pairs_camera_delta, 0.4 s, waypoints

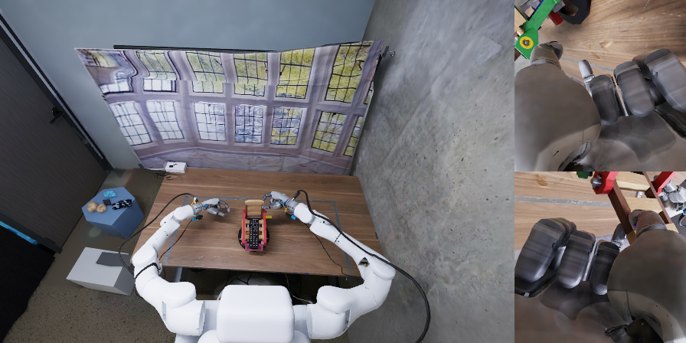R 29 185 1212, -71 53 46, 0 66 -75, 10, tips -48 -158 229, -46 -174 228, -23 -147 130, -4 -151 127, 16 -156 123. L -177 249 1318, 71 67 24, 15 -47 87, 29, tips -69 147 223, -67 184 223, -30 149 127, -9 149 125, 11 154 120. Camera 1293, 1 -65 -76

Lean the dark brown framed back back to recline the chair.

R: position x=+0 y=+0 z=+0 grip=-10 thumb thumb_x=+0 thumb_y=+0 thumb_z=+0 index index_x=+0 index_y=+0 index_z=+0 ring ring_x=+0 ring_y=+0 ring_z=+0 | L: position x=+45 y=+38 z=-20 rotation rx=+4.2 ry=-4.4 rz=-3.6 grip=+11 thumb thumb_x=-1 thumb_y=-3 thumb_z=+1 index index_x=-2 index_y=+5 index_z=+1
